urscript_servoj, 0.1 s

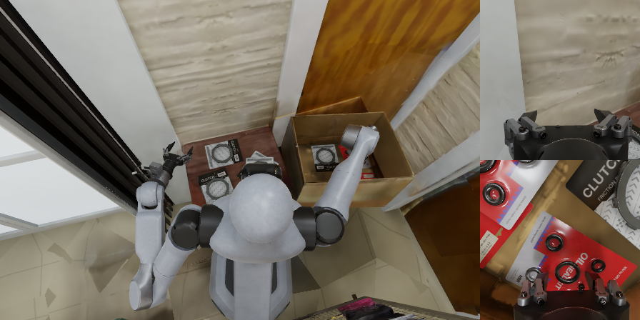R joints -147 -62 18 53 22 25 -10, 535 -602 -163, 17 -22 -96, 74 68 -3, 58. L joints 100 -62 -72 -135 -42 35 21, 415 324 155, 92 -27 -29, -27 -96 3, 90. Camera -176 34 1165, 45 2 -89, 2 -100 -2
servoj([-2.5574, -1.0847, 0.3148, 0.9201, 0.3923, 0.4437, -0.1691]) # right
rq_move(90) # right
servoj([1.7446, -1.0754, -1.2601, -2.3600, -0.7254, 0.6130, 0.3704]) # left
rq_move(0) # left

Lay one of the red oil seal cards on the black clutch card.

servoj([-2.5647, -1.0830, 0.3186, 0.9118, 0.3958, 0.4452, -0.1681]) # right
rq_move(85) # right
